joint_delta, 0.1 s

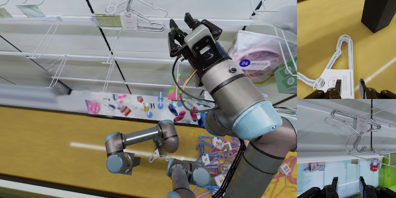R joints 82 -107 66 -138 -52 1, 424 -35 1608, 87 49 0, -49 87 1, 41. L joints 23 11 91 -165 -107 -29, 171 13 109, -43 28 -86, 55 83 0, 36. Camera 81 -13 1883, 37 12 -92, 12 -99 -8

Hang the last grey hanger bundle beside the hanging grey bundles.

R500500500500500500499 L495506501493500495499
